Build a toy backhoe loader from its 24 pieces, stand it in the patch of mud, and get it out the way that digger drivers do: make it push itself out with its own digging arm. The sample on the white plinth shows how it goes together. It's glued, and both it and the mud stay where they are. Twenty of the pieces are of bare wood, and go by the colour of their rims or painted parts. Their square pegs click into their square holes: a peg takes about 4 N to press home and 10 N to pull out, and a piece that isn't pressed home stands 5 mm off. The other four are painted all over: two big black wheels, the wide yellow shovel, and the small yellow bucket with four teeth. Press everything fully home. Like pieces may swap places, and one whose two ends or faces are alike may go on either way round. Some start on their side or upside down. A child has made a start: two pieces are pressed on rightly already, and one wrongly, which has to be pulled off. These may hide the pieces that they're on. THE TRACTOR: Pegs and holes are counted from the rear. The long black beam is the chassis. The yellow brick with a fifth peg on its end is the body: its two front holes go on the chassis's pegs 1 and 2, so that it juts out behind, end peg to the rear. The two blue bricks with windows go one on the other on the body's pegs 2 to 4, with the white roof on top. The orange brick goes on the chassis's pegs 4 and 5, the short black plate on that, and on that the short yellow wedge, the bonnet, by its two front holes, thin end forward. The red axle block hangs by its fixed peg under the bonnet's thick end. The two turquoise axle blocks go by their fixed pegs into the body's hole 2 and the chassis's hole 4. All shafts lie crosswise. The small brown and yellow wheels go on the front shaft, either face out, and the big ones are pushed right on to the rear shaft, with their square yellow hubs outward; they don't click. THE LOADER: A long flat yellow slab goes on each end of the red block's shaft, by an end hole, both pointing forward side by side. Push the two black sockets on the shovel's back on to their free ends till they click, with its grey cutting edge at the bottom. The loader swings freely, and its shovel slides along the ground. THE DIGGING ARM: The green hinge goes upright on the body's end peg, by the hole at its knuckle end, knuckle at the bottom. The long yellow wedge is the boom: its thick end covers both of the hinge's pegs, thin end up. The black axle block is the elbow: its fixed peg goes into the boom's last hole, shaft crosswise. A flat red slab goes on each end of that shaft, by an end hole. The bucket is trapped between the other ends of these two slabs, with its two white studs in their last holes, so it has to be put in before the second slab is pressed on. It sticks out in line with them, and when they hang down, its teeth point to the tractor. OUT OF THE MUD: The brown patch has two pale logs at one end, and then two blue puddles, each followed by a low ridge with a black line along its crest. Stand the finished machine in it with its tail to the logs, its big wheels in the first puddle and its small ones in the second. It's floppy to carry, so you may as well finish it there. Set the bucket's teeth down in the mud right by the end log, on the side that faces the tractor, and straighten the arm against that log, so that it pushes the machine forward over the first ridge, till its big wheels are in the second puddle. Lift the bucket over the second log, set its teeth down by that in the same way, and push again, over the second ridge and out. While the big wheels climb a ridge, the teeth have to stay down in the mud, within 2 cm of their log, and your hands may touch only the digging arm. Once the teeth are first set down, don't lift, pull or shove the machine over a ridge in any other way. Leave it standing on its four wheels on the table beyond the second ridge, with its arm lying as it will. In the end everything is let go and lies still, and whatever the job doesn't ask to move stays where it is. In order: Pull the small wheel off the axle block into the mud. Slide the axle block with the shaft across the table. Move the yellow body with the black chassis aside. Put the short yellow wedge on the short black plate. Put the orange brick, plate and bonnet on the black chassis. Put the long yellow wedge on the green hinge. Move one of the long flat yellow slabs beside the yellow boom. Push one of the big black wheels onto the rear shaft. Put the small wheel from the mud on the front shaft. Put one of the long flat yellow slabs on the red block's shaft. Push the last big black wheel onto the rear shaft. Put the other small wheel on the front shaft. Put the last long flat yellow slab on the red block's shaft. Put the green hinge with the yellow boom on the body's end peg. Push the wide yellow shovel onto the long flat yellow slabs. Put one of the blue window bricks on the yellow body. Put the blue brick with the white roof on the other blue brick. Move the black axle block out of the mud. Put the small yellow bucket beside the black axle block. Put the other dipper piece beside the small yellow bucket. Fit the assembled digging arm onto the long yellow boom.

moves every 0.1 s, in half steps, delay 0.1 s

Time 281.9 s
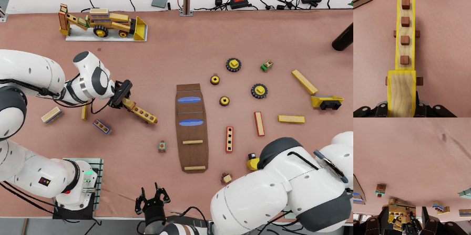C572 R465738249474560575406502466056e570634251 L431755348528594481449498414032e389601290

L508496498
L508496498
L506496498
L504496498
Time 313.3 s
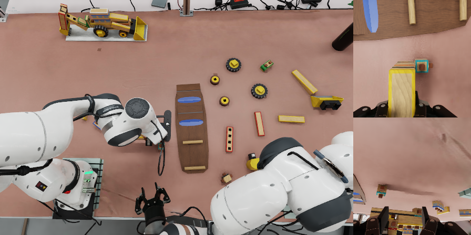C572 R465738249474560575406502466056e570634251 L466737304500600501499501400032e388596258

L506504500
L506504500
L506504500
L506504500
L506504500
L506504500
L506504500
L506504500
L506502500
L504500500
hold
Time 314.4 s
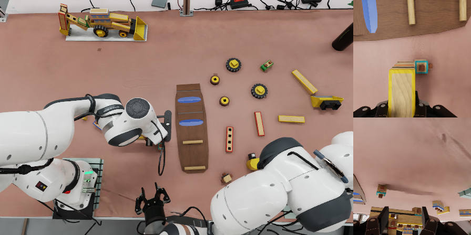C572 R465738249474560575406502466056e570634251 L466738304500600500499500400032e388596259

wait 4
L502502496
L506504490
L514512478500498502490
L520518466
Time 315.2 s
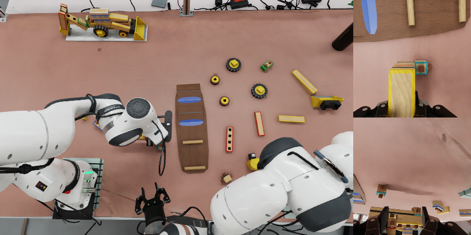C572 R465738249474560575406502466056e570634251 L467738304500600500498500400032e389596259

L518516470
L520518472
L518516476502494502490
L516516478502494502490
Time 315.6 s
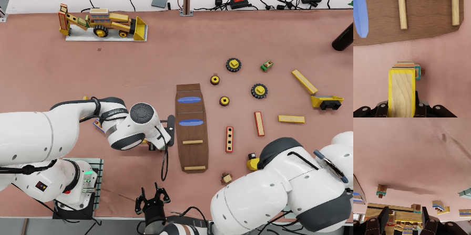C572 R465738249474560575406502466056e570634251 L469740299500600499498499400032e390596260

L514514482
L510514486
L508516488
L508516490
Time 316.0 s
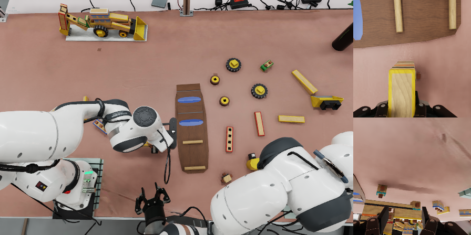C572 R465738249474560575406502466056e570634251 L471742296500600498500498400032e392597262

L506516492
L504516494
L502512496
L502510498
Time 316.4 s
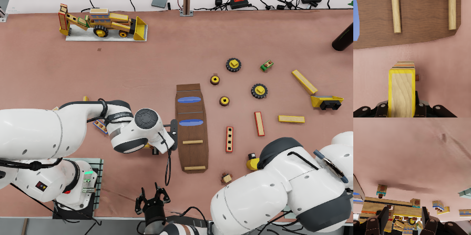C572 R465738249474560575406502466056e570634251 L472744295500600498500498400032e393597264

L502508500
L502506500
hold
hold
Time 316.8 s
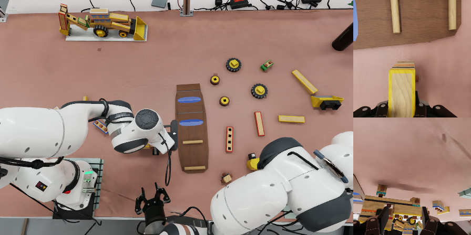C572 R465738249474560575406502466056e570634251 L472744295500600498500498400032e394597265

hold
hold
hold
hold
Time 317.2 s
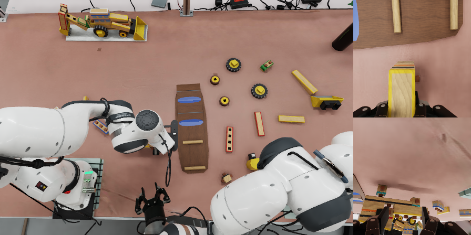C572 R465738249474560575406502466056e570634251 L472745295499600499500499400032e394597266

hold
hold
hold
hold
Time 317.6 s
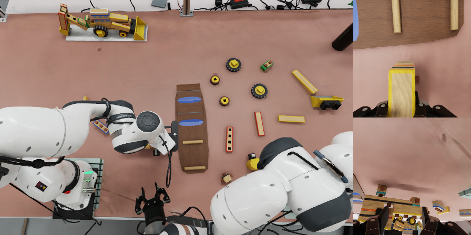C572 R465738249474560575406502466056e570634251 L472745295499600500501500400032e394597266

hold
L498498500
hold
L498500500
hold
L498502500
L498504500
L498504500
L498506500
L498506500
L498508500
L498508500
L498508500
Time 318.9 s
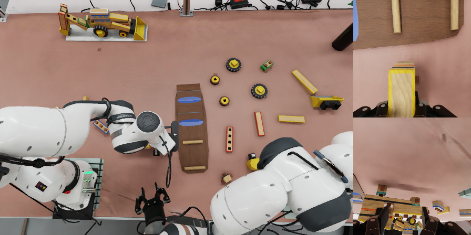C572 R465738249474560575406502466056e570634251 L473745295499600500501500400032e394597266

L498508500
L498506500
L498506500
L498506500
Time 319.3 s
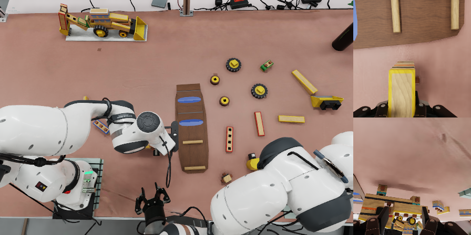C572 R465738249474560575406502466056e570634251 L472746295499600500501500400032e395597267

L498506500
L498504500
L498504500
hold
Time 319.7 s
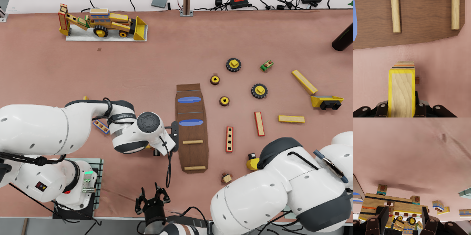C572 R465738249474560575406502466056e570634251 L473746295499600500501500400032e395598267

hold
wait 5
L496506498
L494510498
L492512496
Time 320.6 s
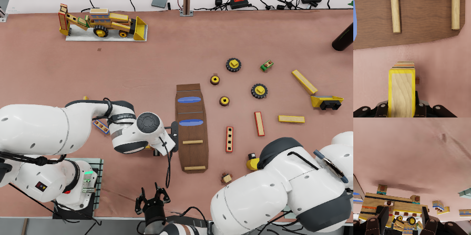C572 R465738249474560575406502466056e570634251 L473747295499600500501500400032e395598268

L492516496
L490518494496500502490
L490518494
L488522494
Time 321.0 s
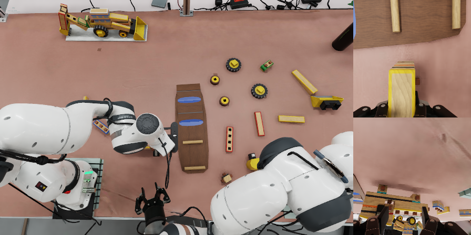C572 R465738249474560575406502466056e570634251 L472748295500600500501500400032e396598268

L488526492496500504490
L486528490494500504490
L484530490494500504490
L484530490494500504490
L484530490494500504490
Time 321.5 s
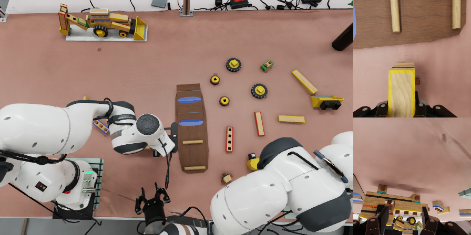C572 R465738249474560575406502466056e570634251 L472748295499600501501501400032e396598268

L484530490492500504490
L484530490492500504490
L488526492494500504490
L490520496
L494516498496500502490
L496512500
L498510502
L498508502498500500490
L498508502
L498508502
L498508502
L498508502
L498508502
L498508502
L498508502
L498508502
L498508502
L498508502498500498490
L494508502496500494490
L492508502496500490490
L490508502496500486490
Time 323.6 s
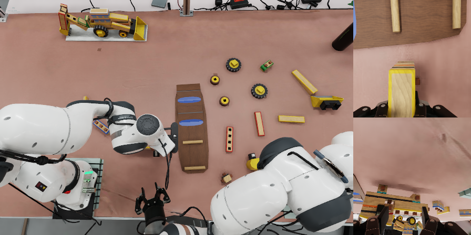C572 R465738249474560575406502466056e570634251 L472748295499600501501501400032e396598268

L488508502496500482490
L486508502496500484490
L484508502498502486490
L484508502498502488490
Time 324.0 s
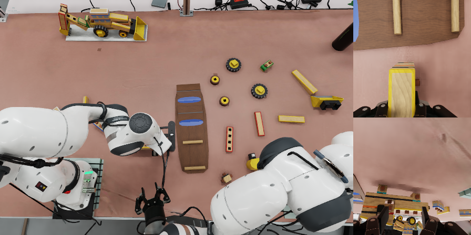C572 R465738249474560575406502466056e570634251 L472748295507600500502500400032e395597266

L484508500498502490490
L484506500498502494514
L486504500498504496512
L486504500498504498512
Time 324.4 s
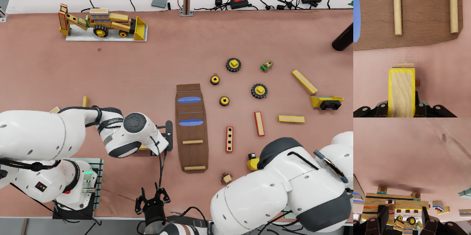C572 R465738249474560575406502466056e570634251 L472748295510599500502499400034e394597265

L488502500500504498507
L492490500
L494480500
L494458500
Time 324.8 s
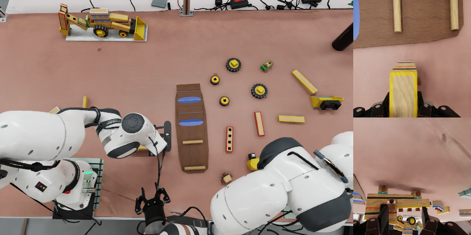C572 R465738249474560575406502466056e570634251 L470748295511599500502499400044e394597265

L492436500
L488420500
L488408500
R508500504498506502500 L488422500
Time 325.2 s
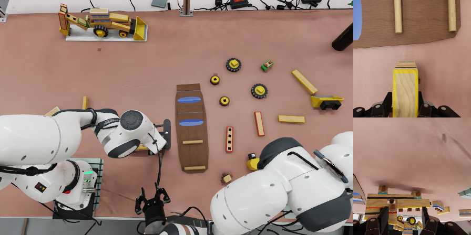C572 R465738249474560575406502466056e570634251 L470745295511599498502498400044e391596261

R518500510496510506500 L490442496
R534502520494520510500 L492462494
R552502529490528512500 L490476492
R572502541488538516500 L490482492
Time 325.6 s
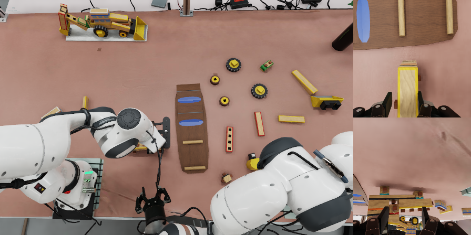C572 R466738250476561576404499471056e570633252 L470738296511599500502500400044e386596254

R586500549486544520500 L490482492
R593496553486548522500 L490482494
R599494553484550522500 L492482496
R601494553486550522500 L494488498
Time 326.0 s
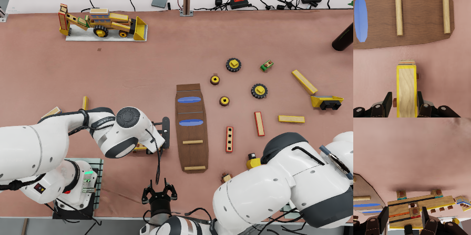C572 R476740256487564576401488492056e572630254 L469737295511599499501499400044e385596253

R601494551486550522500 L496494500
R600496547486550524500
R598498545488550524500
R594498543488550526500 L502506500
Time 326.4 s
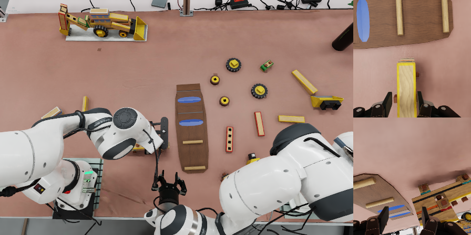C572 R488740264499567574404478519056e576625258 L468736295511599500501500400044e383596250

R592500541488550526500 L504504500
R590500541488550526500 L504504500
R590500541490550526500 L504504500
R590498541490550526500 L504504500
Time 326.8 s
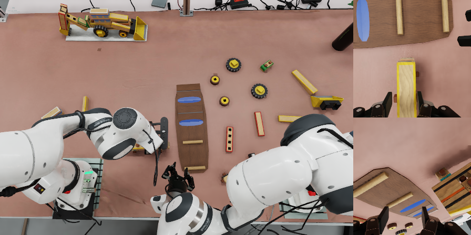C572 R498740270509570571414470541056e580621261 L468736295511599500501500400044e383596250

R590498541492550526500 L504504500
R590498541494550526500 L504504500
R588498541494550526500 L504504500
R588498539496552526500 L504504500
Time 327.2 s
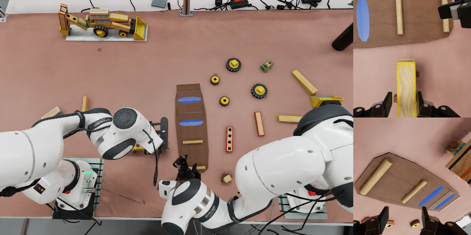C572 R510741277518574565431463562056e585616265 L468736295511599500501500400044e383596250

R586496539496552526500 L504504500
R584496539498552526500 L504504500
R584496539498552526500 L504504500
R584496539498554526500 L506502500
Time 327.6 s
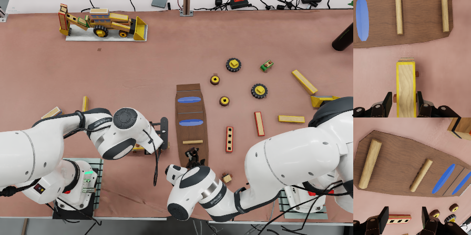C572 R522742284527577558456456579056e591611267 L468736295511599500501500400044e383596250

R584498539498554526500 L506500502
R584496539500554526500 L506500502
R582496539502554524500 L504500502
R582496537502554524500
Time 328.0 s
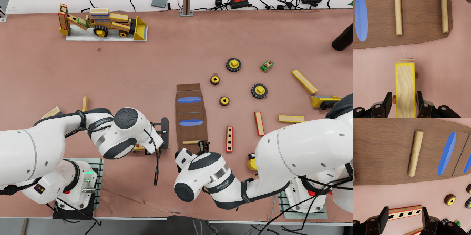C572 R533743290533580550483453587056e598607269 L469736295511599499501499400044e383596251

R580496535504554524500
R578496533504554524500
R578496533504554524500
R576496533504554524500
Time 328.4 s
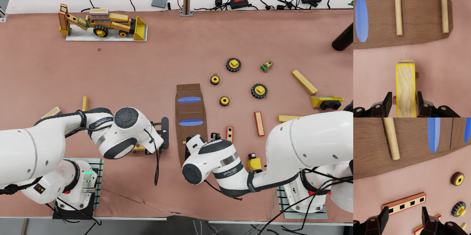C572 R543743296538582542511451586056e604604269 L469736295511599499501499400044e384596251

R576496535504554524500
R576496535506554524500
R576496533506556522500
R576496531508556522500
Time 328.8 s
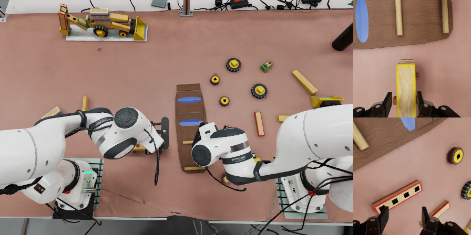C572 R553744303541585533538451578056e610601269 L469736295511599499501499400044e384596251

R572496531508556522500
R572496531508556520500
R570496531508556520500
R570496531510556520500
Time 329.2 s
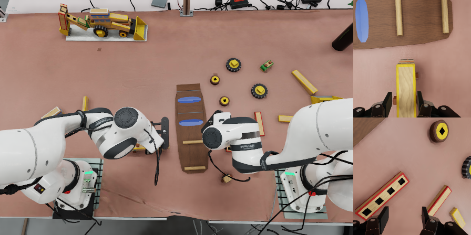C572 R564744308543587525561452563056e615599269 L469736295511599499501499400044e384596251

R568496531510556520500
R570496529510556520500
R568494529510556520500
R568494529510556520500
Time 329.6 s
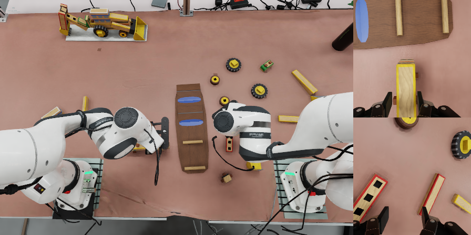C572 R574745314543589517579454541056e620598269 L469736295511599499501499400044e384596251

R568494529512556518500
R566496529512556518500
R564496529512556516500
R560496525512554516500
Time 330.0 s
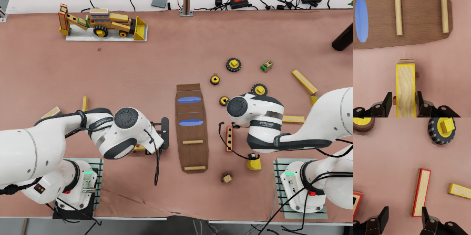C572 R583745320541591510589458516056e625597269 L469736295511599499501499400044e384596251

R552496523510548514500
R544496516510542514500
R528494508508530512500 Le502502490
R522494504506524510500 Le502502490
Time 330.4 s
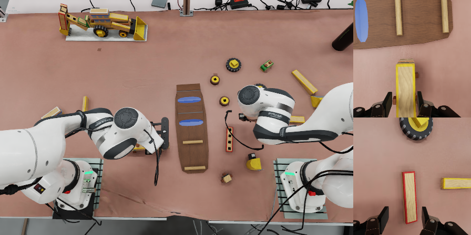C572 R591746325539592505592462494056e628597269 L469736295511599499501499400044e384596251

R518494502506522510500
R518494504506522508500 L502494500
R520494504506522508500 L502494500
R520494504506520508500 L502494500
